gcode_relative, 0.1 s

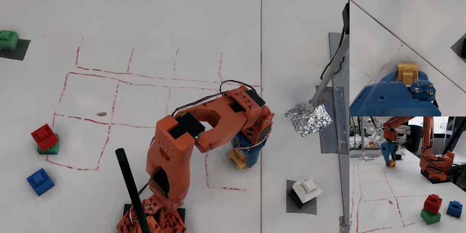R 125 -143 18, -3 -2 -100, -78 -62 4, 30. Camera -212 -52 763, 47 4 -88, 8 -100 0

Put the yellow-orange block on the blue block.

G91 G1 X4.1 Y10.7 Z10.7 A-0.9 B-0.9 C1.6 S13.9
